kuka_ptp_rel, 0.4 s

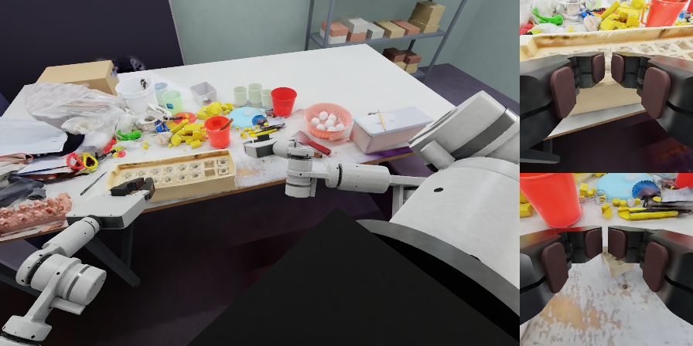R joints 110 -58 46 100 -13 -68 -106, 675 -563 70, 77 -26 -58, -38 -92 -8, 15. L joints -115 -97 147 -74 2 35 -25, 750 -120 103, 63 -61 -47, -70 -72 1, 22. Torso joints 328. Base. Head -42 48. Camera 45 -42 785, 50 -45 -74, -67 -74 -1

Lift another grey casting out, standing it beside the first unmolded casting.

R: PTP_REL {A1 -0.23, A2 -0.12, A3 0.00, A4 -0.56, A5 -0.36, A6 0.57, A7 0.10}
R: GRIP(14.0)
L: GRIP(21.5)
